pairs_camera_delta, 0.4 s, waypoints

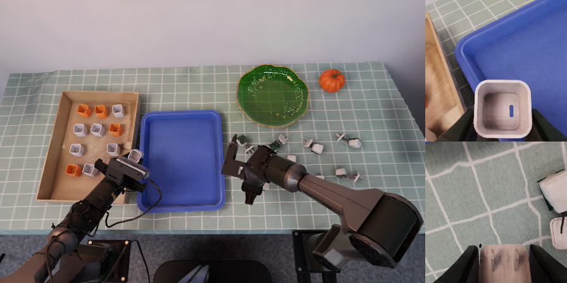R 114 117 835, 5 33 94, 27 -91 30, 29. L -224 53 825, 27 -52 81, 88 48 1, 31. Camera 900, 0 -36 -93

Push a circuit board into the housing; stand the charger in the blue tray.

R: position x=-74 y=-30 z=-75 rotation rx=-10.0 ry=-28.3 rz=+8.9 grip=-29 | L: position x=+106 y=+27 z=-19 rotation rx=+6.6 ry=+15.5 rz=+24.2 grip=-31
